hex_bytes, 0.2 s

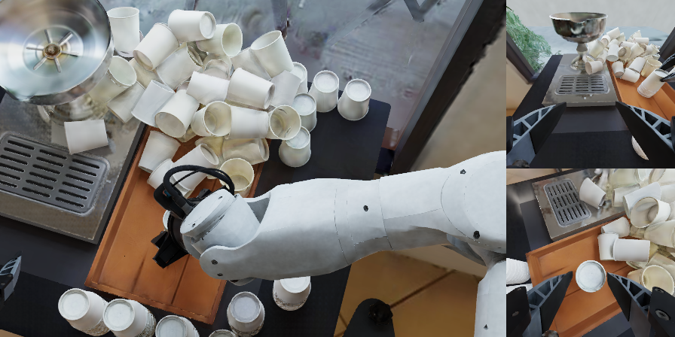R -113 956 271, -36 87 33, 67 0 74, 55. L -387 909 216, 28 59 76, 94 -2 -33, 80. Camera 1061, 0 93 36, 100 0 0

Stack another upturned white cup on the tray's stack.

8FC8A363980280A7FA4EA800800800800800800000
